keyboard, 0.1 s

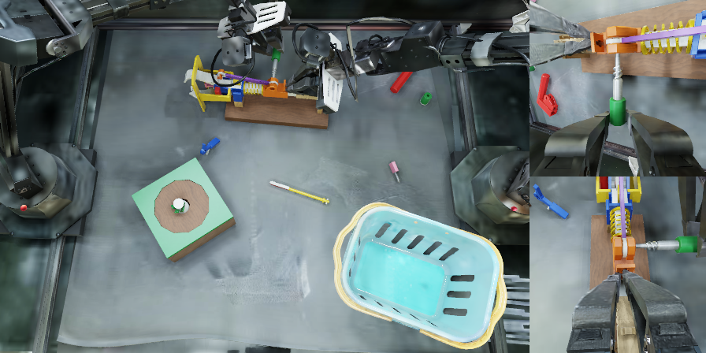R 41 765 452, -78 62 9, 10 -2 99, 0. L 11 762 538, 46 88 -11, -87 47 12, 16. Camera 862, -2 95 32, 100 2 0

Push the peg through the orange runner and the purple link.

L> s2 x16
